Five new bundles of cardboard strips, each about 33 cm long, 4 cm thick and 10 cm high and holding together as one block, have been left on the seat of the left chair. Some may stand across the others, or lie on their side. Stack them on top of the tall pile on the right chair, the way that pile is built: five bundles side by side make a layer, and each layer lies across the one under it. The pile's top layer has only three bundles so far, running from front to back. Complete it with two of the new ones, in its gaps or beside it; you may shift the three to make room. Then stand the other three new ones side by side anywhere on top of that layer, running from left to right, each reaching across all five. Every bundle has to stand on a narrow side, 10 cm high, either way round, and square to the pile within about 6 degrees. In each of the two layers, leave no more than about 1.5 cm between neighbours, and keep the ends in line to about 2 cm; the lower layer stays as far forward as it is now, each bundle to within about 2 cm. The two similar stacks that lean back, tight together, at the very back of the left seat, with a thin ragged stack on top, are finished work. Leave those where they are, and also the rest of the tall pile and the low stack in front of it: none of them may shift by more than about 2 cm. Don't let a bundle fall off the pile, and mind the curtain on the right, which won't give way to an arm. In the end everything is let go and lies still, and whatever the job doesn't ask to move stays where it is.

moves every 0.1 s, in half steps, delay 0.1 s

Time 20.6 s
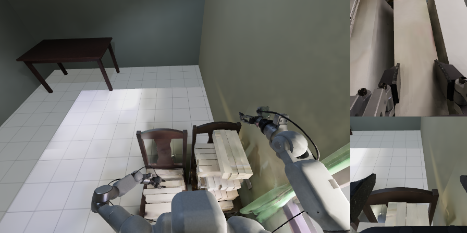C548 R597652391497544590600501503101e612637234 L474852362570571503504500400037e391734304

L506376509502502498464
L507352505503506495464
L502346500505508493464e460452443
L483352487503510493490e461458430
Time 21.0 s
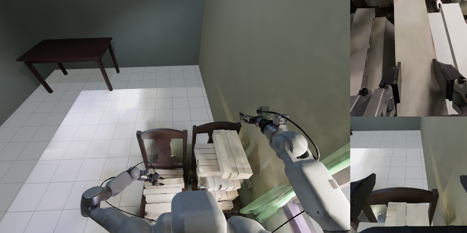C548 R597652391497544590600501503101e612637234 L472831361569572501502498400037e384723297

L473360477503510493490
L465364470505512495490
L465362468505514495490
L479358476503510493490
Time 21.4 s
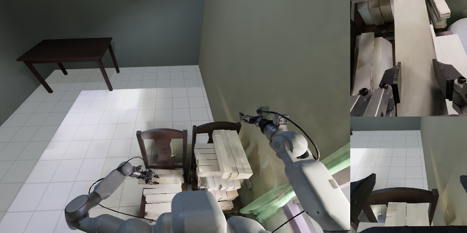C548 R597652391497544590600501503101e612637234 L464806354571571495494498400037e377715284

L493354485503506493490
L514350497505502493490e492486459
L526352507505500493490e494492473
L544354515505496493490
